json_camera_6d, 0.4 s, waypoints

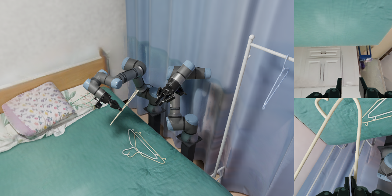R -187 86 1840, 78 61 8, 5 -20 98, 6. L 71 29 1556, -64 76 -12, 62 42 -66, 30. Camera 1598, 0 -81 -58
{"right": {"position": [-0.187, 0.086, 1.840], "rotation": [-0.618, 0.764, 0.187, 0.051, -0.198, 0.979], "gripper": 0.006}, "left": {"position": [0.071, 0.029, 1.556], "rotation": [0.451, 0.492, 0.744, 0.623, 0.423, -0.658], "gripper": 0.030}}

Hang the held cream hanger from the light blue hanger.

{"right": {"position": [-0.187, 0.086, 1.840], "rotation": [-0.617, 0.764, 0.188, 0.051, -0.199, 0.979], "gripper": 0.000}, "left": {"position": [-0.018, -0.041, 1.641], "rotation": [0.193, 0.091, 0.977, 0.437, 0.884, -0.169], "gripper": 0.030}}
